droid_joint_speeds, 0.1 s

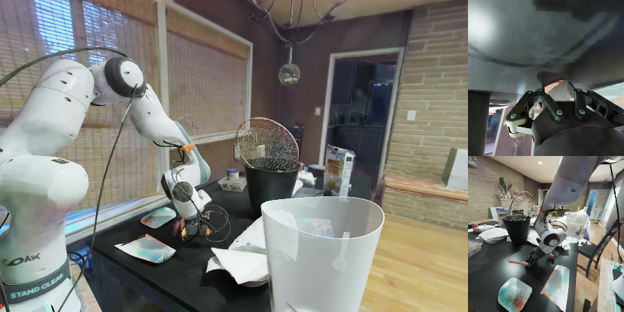R joints 36 34 -22 -130 132 143 -148, 550 171 12, 50 49 -71, -70 72 0, 61. Camera -18 -613 530, 70 68 -21, 70 -71 2

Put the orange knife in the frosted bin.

[0.00, 0.00, 0.00, 0.00, -0.03, -0.01, 0.01, 0.37]
